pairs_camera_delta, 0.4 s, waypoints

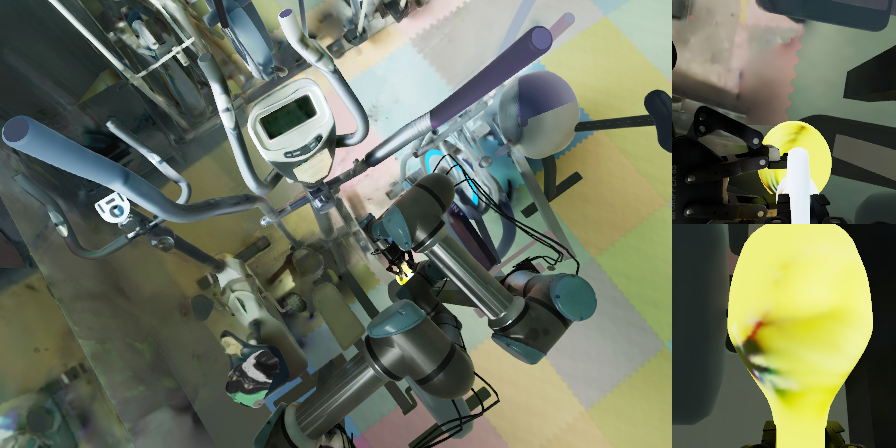R 321 215 1453, 64 75 18, 74 -66 13, 32. L 324 199 1369, 0 19 98, 70 70 -13, 15. Camera 2074, 0 -19 -98

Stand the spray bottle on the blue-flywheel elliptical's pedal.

R: position x=+0 y=+0 z=+0 rotation rx=+0.0 ry=+0.1 rz=+0.0 grip=-31 | L: position x=-1 y=+0 z=+0 rotation rx=+0.0 ry=-0.1 rz=-0.2 grip=+23
